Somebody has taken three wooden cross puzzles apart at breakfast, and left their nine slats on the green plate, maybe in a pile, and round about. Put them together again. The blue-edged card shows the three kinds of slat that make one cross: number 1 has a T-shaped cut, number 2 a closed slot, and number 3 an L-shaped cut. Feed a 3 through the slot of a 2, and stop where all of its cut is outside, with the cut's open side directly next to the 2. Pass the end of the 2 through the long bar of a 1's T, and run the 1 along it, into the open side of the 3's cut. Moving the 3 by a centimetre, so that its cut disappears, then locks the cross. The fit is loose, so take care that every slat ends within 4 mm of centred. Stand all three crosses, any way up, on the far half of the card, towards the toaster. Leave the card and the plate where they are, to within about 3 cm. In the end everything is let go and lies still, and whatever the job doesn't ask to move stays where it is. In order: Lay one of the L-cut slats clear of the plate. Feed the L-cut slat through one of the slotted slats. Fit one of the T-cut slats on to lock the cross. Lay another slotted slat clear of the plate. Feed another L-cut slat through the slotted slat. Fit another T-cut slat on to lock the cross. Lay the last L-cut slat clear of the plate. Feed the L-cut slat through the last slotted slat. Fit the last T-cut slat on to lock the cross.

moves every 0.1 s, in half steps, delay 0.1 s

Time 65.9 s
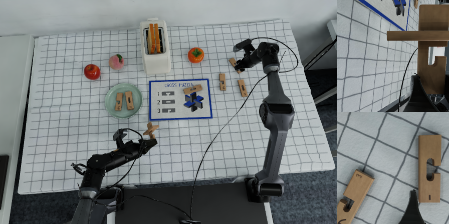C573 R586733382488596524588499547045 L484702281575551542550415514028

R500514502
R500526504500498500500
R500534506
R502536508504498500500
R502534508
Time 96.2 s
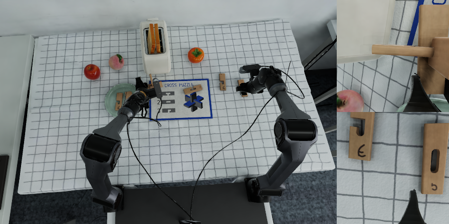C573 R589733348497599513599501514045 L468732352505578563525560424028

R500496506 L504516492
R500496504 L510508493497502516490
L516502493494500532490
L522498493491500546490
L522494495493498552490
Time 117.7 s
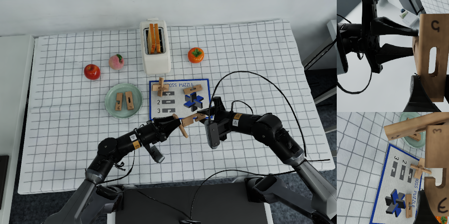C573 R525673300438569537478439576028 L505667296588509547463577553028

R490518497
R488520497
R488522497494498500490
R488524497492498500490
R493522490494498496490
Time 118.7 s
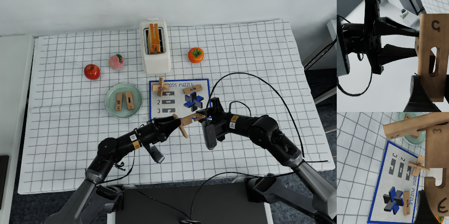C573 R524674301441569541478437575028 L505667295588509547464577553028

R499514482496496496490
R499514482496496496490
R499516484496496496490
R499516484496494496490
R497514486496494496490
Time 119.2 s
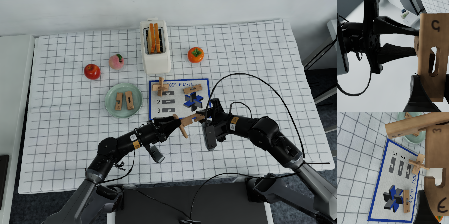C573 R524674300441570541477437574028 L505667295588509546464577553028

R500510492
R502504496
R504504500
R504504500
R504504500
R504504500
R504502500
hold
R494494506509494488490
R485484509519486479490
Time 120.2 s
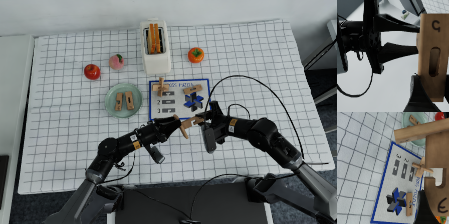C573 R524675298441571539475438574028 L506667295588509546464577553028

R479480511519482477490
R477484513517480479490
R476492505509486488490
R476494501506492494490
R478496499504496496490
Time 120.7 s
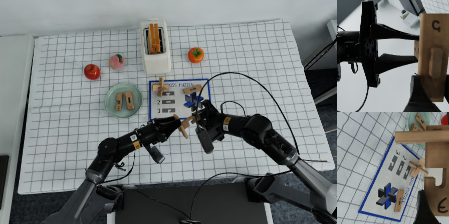C573 R521672299446574539459436565028 L505667295588509546464577553028

R480496497
R480498497
R478498497
R482498497
R486498501
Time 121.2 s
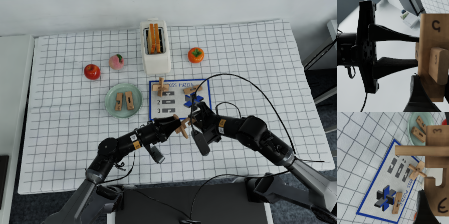C573 R518672297446575539456436563028 L505667295588509546464577553028

R490498503
R492498504
R492498504
R492498506
R494498506
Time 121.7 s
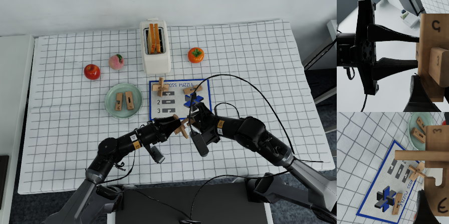C573 R517672297446575539456436563028 L505667295588509546464577553028

R496498506
R498498504
R498498504
R498498504
R498498504
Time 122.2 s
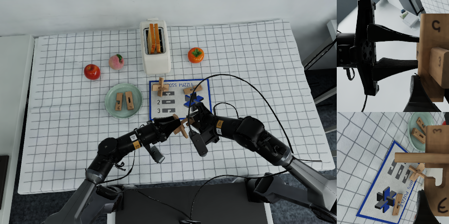C573 R517672297447575539456436563028 L505667295588510547464577553028

R498498504
R498498502
hold
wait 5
L500498498500502500518
L500498498500502500518
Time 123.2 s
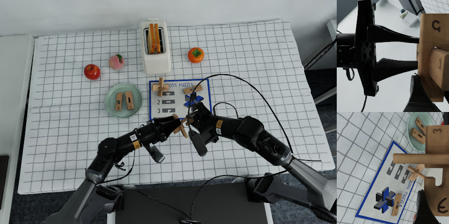C573 R516672297446575539457436563028 L505667295588510547463577553029

L502498498500502500515
hold
L498506502
L498506502
L500504500
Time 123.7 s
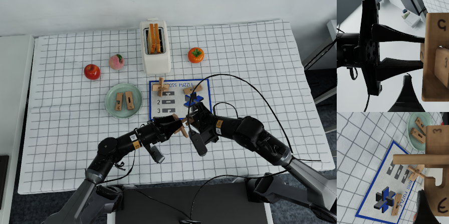C573 R516672297446575539457436563028 L505666295588509546465577554044

L465500484
L432494466
L422474498498486492500
L436458536495476484500
R520522501492506494490 L445448585491462475500
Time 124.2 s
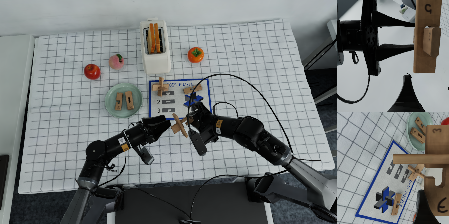C573 R516672297446575539457436563028 L495663295586507550463577552044

R538546500485512489490 L449436613492454469500
R554566495475516485490 L444440633486448467500
R565572490471520482490 L438452641480444465500
R567568480467522482490 L438474639472444464500
R566564474465524484490 L440486631468446462500
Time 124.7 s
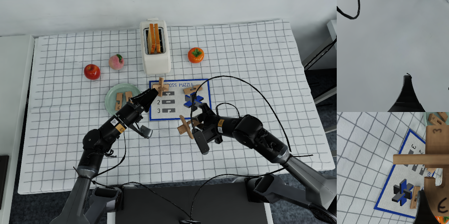C573 R524682297456583535458447574028 L484652318566497575466588534044

R564562468461526486490 L445512623458448462500
R564562462461528486490 L451532615452450463500
R561560455457532488490 L466556606446454463500
R559558451455536489490 L478570599442458463500
R551554449454540493490 L495588590438464462500
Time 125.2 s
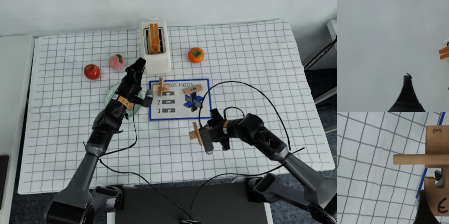C573 R536695292471594519470472591028 L474656343536510593484599496044

R545550446454542493490 L505598582438468464500
R535542446456544497490 L522610571434472464500
R527534445456544499490 L535618562432476464500
R517528447456544501490 L553626549432482466500
R509522446456544503490 L564630540432486466500
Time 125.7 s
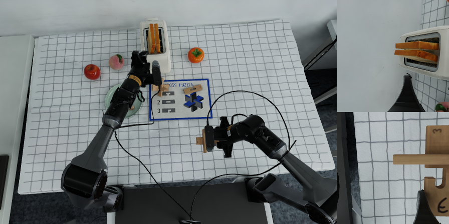C573 R543705284476597501499499600028 L476678360521543588513588454044

R501516448456546507490 L577628526434492468500
R493512448457546510490 L585626515436494468500
R487504451457546512490 L599620494438500470500
R481498455459546514490 L605614480439506473500
R476490461459544516490 L612606464442510471500
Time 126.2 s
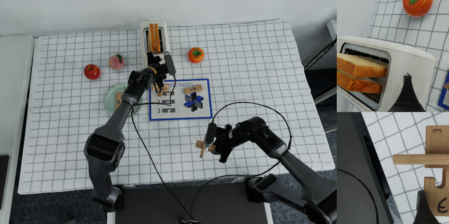C573 R542708276468593485531526592028 L491704365528572563533555423044

R472486462459544518490 L617598457442512471500
R468478466461542520490 L619592445444516471500
R466472468461542522490 L622586437444518471500
R461464474462542526490 L599576442455518477500
R459458480464542530490 L577566450465516482500
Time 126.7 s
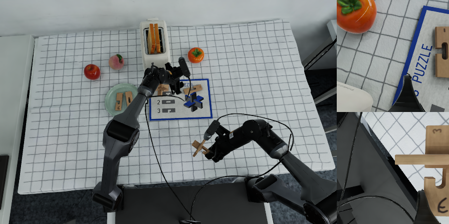C573 R535706271451583476553551568028 L512725357546584530536514408044

R459452490466540532490 L546538467481512489500
R458446500468540534490 L527514480492508494500
R461442512472542536490 L515496487498506496500
R463442518476544537490 L513492489500506498500
R470442530480546537490 L513492489
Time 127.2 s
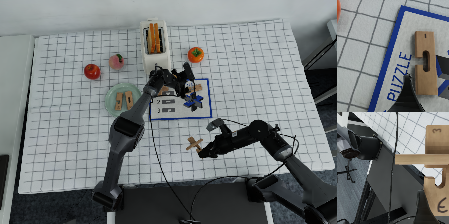C573 R527697271428565477556574537028 L518733353551584519533501406044

R476442541482546537490 L513492489
R487440547486546539490 L511492491
R493440552488546539490 L506494492
R505442554490546539490 L502494496
R513442557494548538490 L500494498
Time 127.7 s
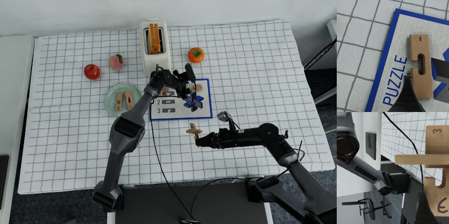C573 R524688281411545499544589510028 L520733352552584518531501405044

R512458537497532526490 L500496500
R507472518501516516490
R502484502502504508490
R500488496504500506490
R500488496504498504490
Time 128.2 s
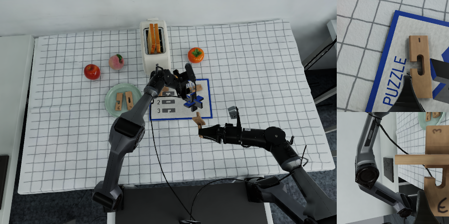C573 R525683287407534515534594500028 L520732352552583518531501405044

R500490496
R500490496
R498492494
R498494492
R498496494
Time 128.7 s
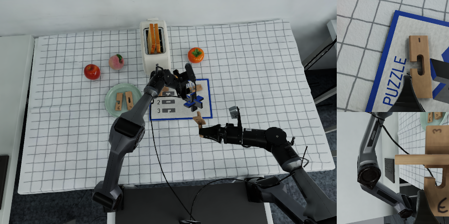C573 R526682287407532515533594501028 L520732352552583518531501405044

hold
hold
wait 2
L498514500
L498524502498500502500
L498532502
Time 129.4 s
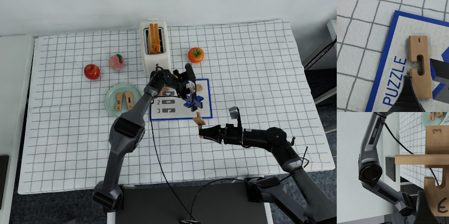C573 R526682287406532514533595502028 L520732352552583518530501405044

L496536502
L496530504
L498528504
L496530504
L496534502
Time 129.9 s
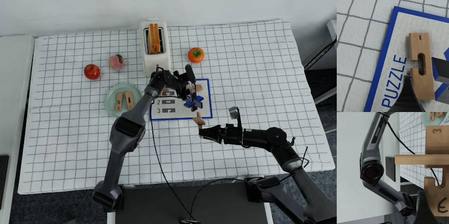C573 R526682287406532514533595502028 L520735352552584517530501405044

L496538502
L496536502
L496528502
L496522502
L496518502
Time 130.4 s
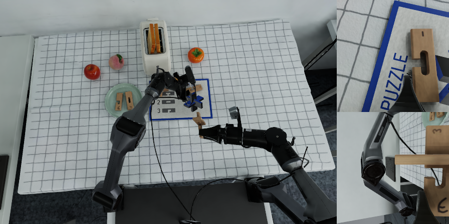C573 R526682287406532514533595502028 L520738352552584517530501405044

L496518502
L496518502
L496516500
L496510500
L498504500
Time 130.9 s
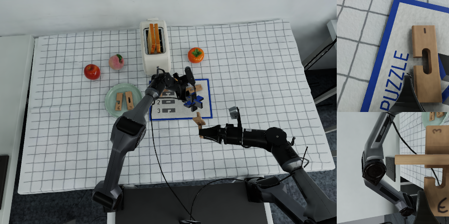C573 R526682287406532514533595502028 L520740352552584517530501405044

hold
hold
hold
L498500500500502500460
L498500500500502500460
L500500500500502500470
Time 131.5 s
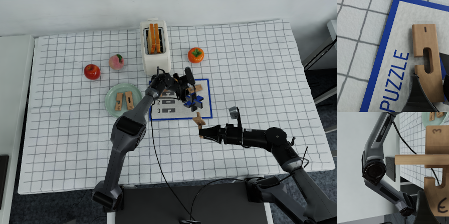C573 R526682287406532514533595502028 L520740352552584517530501405029

L500500500498500500472
L500500500498500500472
L500498500498500500472
L502468498
L500436500
L500406494500500498490
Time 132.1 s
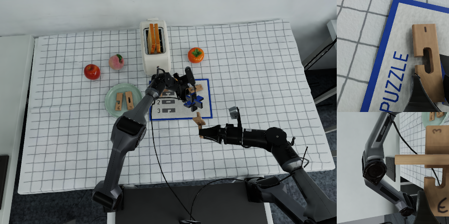C573 R526682287406532514533595502028 L520739352552584516530500404028

L499382488502498494490
L500364468505496488490
L499356452505494482490
L498358436503492476490
L496364426499492474490
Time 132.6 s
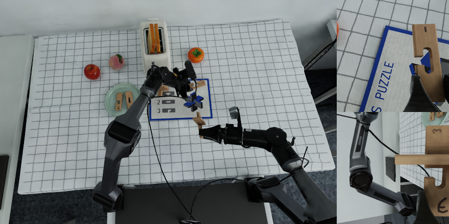C573 R526682287406532514533595502028 L520716346557580517530498405028

L495370420500492472490
L491372415502492472490
L487378409502492472490
L481384407504490472490
L478394401504490472490
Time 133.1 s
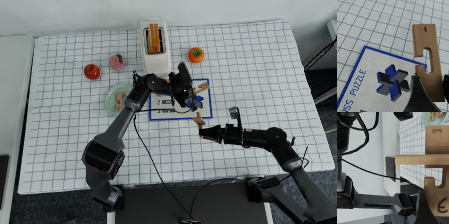C573 R526682287406532514533595502028 L519691328570569518534491406028

L474400396504490472490
L475418404503492474490
L477434417503494476490
L478446425501494478490
L483462447501494484490
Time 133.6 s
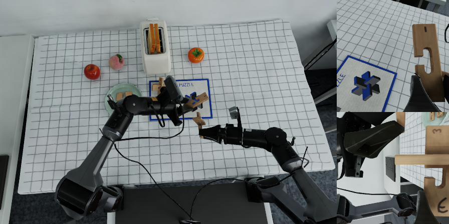C573 R526682287406532514533595502028 L515674308580556522536485408028

L483466451503494486490
L481472451503494486490
L481474451503494486490
L482478457503494488490
L486482467503494490490
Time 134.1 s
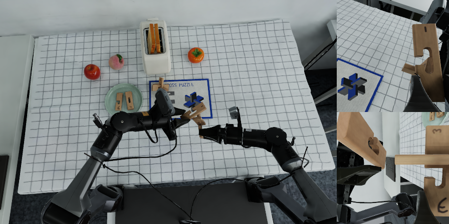C573 R526682287406532514533595502028 L512668296584548523536481409028

L488484473501494490490
L493494484500496492490
L499504490500496494490
L500512496502496496490
L500514498502496496490
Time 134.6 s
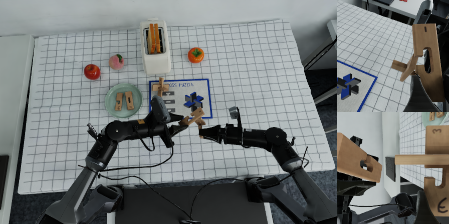C573 R526682287406532514533595502028 L510668292586544525537479409028

L502512498504498496490
L502508496504498496490
L502502496
hold
L500496496
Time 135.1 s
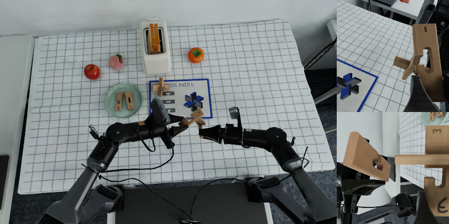C573 R526682287406532514533595502028 L511670292586543526538479410028

L500496498
L500498496
L500498498
hold
hold
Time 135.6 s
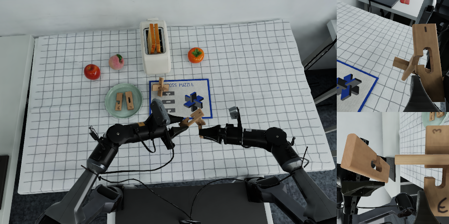C573 R526682287406532514533595502028 L511670292587542527538480410028

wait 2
L498512506502504498490
L497524512504508496490
L501526514502508498490
L503528516
L505524510
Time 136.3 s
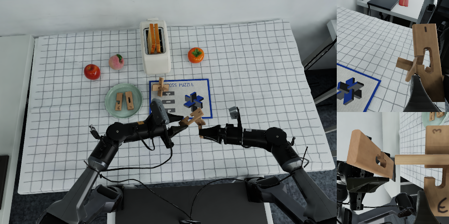C573 R526682287406532514533595502028 L511672293588540527536483408028

L506522506
L510518505
L512516505
L514510505
L514504507
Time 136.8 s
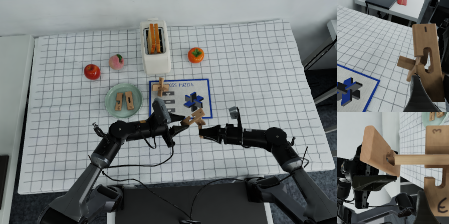C573 R526682287406532514533595502028 L512674294588540525535482408028

L516500507
L518494507
L518490507
L520490507
L516492507508512500490
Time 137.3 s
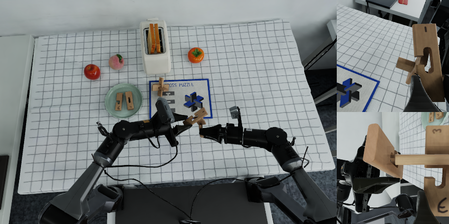C573 R526682288407532516533595501028 L514675294588541526536481408028

R496500496 L512494507516524501490
R494500494 L510494505522534501490
R494498492 L508494504524540499490
R494498492 L508496502522540499490
R496500492 L508496500520538501490
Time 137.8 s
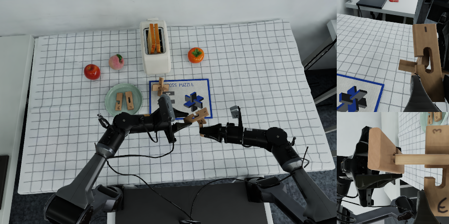C573 R526682288407532517533594501028 L515675297590541518522493403028

R496500492 L508496496512528501490
R496500494 L508496494506518500490
L506498494500510500490
L504500498
R502500504 L504500498
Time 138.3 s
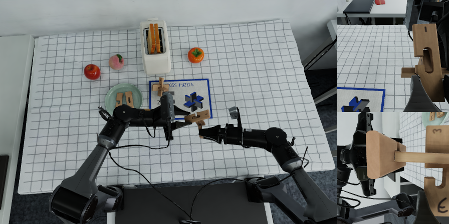C573 R525682287406532514533595502028 L515675297591540509510500401028

L504500498
L502500496
L502500496
L502500496
L502500496
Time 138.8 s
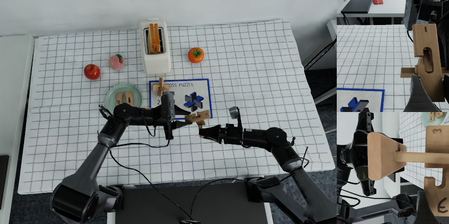C573 R526682287406532515533595502028 L515675298591540508508500400028

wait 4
L502500500502502508490
L504500502503502518490
L502502502501502526490
L502502500498500530490
L500506500498498530490
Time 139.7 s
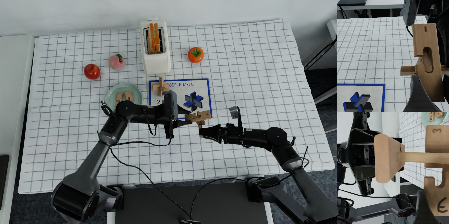C573 R526682287406532515533595502028 L516675298587549506506502400028

L498508500496498530490
L498508502497498520490
L498506502497498512490
L498504506
L498504508
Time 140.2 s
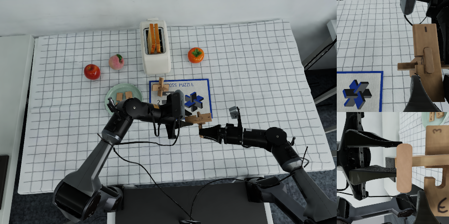C573 R526682287406532515533595502028 L516675297579561504504501400028

L498502508
L497502510
L497502510
L498502508
L498500506
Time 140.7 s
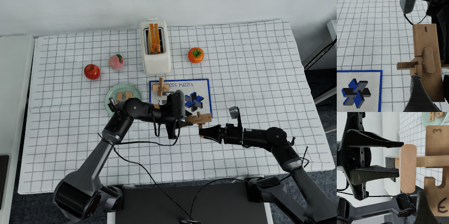C573 R526682287406532515533595502028 L516675297579562504504500400028

L498500504
L498500504
L498500504
L498500504
L498500504
hold
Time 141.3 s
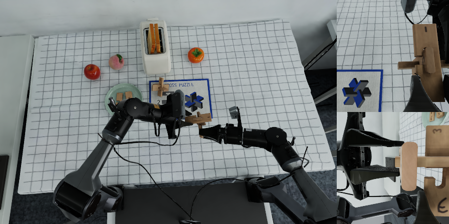C573 R526682287406532515533595502028 L516676297578562504505501400028

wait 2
L500506500
L502510498500498502490
L502514498
L504514496
L504512492
L505510488
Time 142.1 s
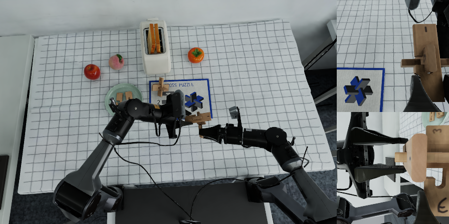C573 R526682287406532515533595502028 L516677298578562506507501400028

L503506490
L503502490
L500498492
L500498492
L500498492
L500498492
L500498492
